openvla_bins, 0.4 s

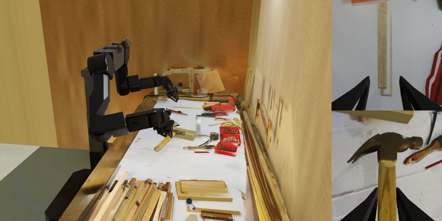R 16 135 1711, 31 70 64, 90 -1 -43, 28. L 82 -81 2395, 53 83 17, -21 33 -92, 45. Camera 807, 0 -94 -34

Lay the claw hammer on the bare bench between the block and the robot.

103 114 163 126 102 117 0 128 128 128 128 128 128 115
